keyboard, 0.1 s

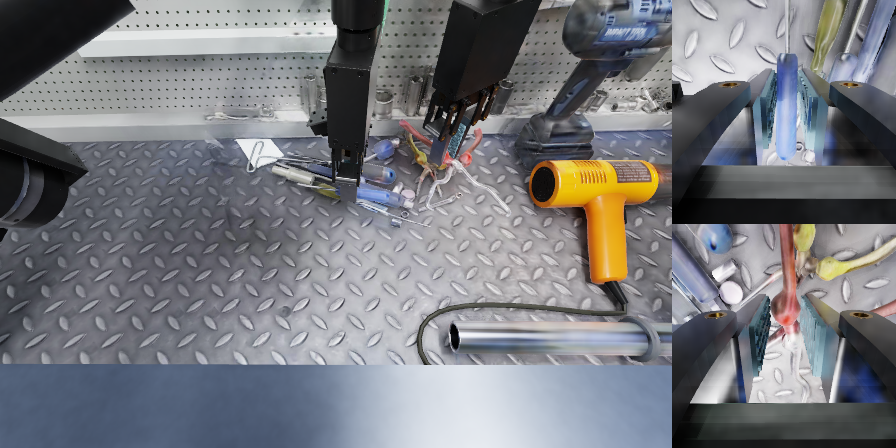R 165 339 375, 0 100 0, 84 0 54, 21. L 18 354 314, 0 100 0, 20 0 98, 14. Base. Head 0 55. Camera 422, -1 82 57, 100 1 0

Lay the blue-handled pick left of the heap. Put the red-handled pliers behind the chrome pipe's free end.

R> d2 f1 s5 e3 x21 L> a6 f1 s4 e2 x14
